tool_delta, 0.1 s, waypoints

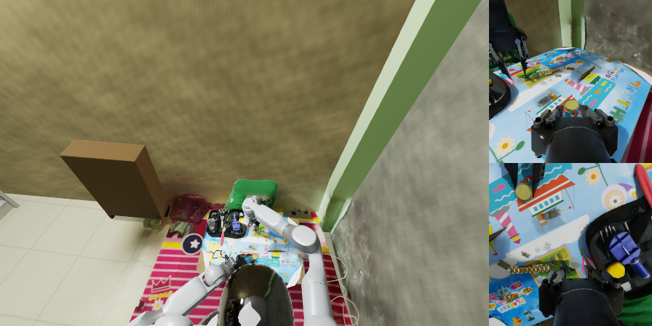R 84 1252 659, 8 99 11, -87 1 50, 35. L 85 1262 478, 67 54 51, 60 0 -80, 33. Camera 1274, 2 71 70, 100 -3 0

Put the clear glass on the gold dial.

R502499507500500501499 L501500500500500500494
